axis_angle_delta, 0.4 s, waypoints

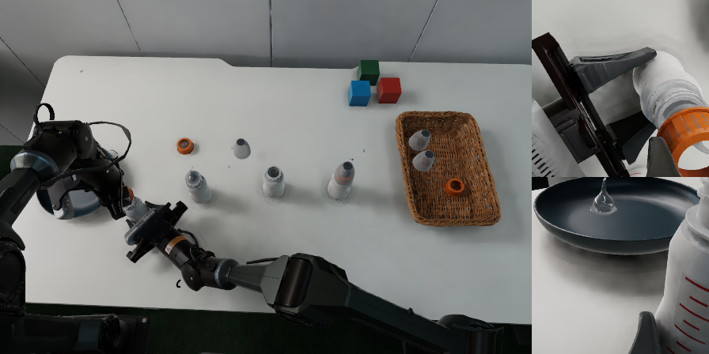R 263 322 29, 59 76 -28, 79 -61 -1, 51. L 270 328 145, 1 0 -100, 88 48 1, 38. Camera -4 1 858, 41 4 -91, 4 -100 -2

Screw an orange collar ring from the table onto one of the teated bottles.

right position: 0.0 0.0 0.0; gripper: 3.0
left position: 0.0 0.2 -1.1; rotation: 0.73 0.66 0.19 0.6; gripper: 3.2
